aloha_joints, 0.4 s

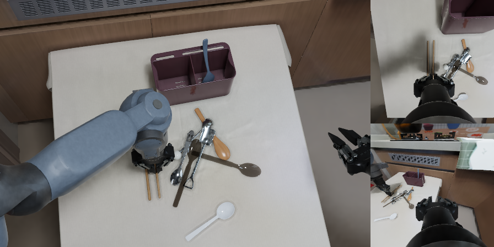R joints -33 14 -57 107 67 14 23, 399 -296 176, 73 23 -64, 30 -95 -1, 22. L joints 9 -69 62 -63 -134 35 -56, 416 85 12, -9 -1 -100, 0 -100 1, 5. Camera 106 60 1154, 34 -5 -94, -14 -99 0
[0.160, -1.212, 1.091, -1.092, -2.338, 0.606, -0.972, 0.05, -0.576, 0.246, -1.000, 1.873, 1.176, 0.238, 0.396, 0.22]

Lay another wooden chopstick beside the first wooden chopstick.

[0.146, -1.216, 1.114, -1.089, -2.347, 0.600, -0.964, 0.00, -0.576, 0.246, -1.000, 1.873, 1.176, 0.238, 0.396, 0.22]
